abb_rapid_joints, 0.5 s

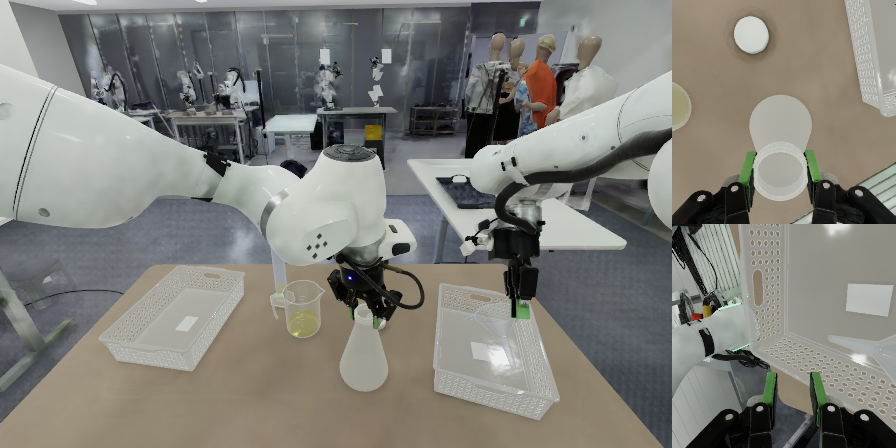R joints 9 12 -12 -108 6 80 -79, 420 -406 139, -62 11 -78, 75 -22 -62, 28. L joints -28 8 -26 -113 10 130 -26, 389 -87 158, 18 -11 -98, -53 -85 0, 41. Camera -74 -36 591, 90 1 -45, 1 -100 -1
T_ROB_R: MoveAbsJ [8.7,11.9,-12.5,-107.9,6.2,80.2,-78.9], vmax, fine, tool0;
T_ROB_R: g_MoveTo 28.5;
T_ROB_L: MoveAbsJ [-28.3,7.7,-26.0,-113.1,10.3,130.4,-25.5], vmax, fine, tool0;
T_ROB_L: g_MoveTo 40.6;

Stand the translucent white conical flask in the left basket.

T_ROB_R: g_MoveTo 27.6;
T_ROB_L: MoveAbsJ [-26.2,-1.7,-24.6,-115.9,4.1,125.6,-19.3], vmax, fine, tool0;
T_ROB_L: g_MoveTo 0.0;
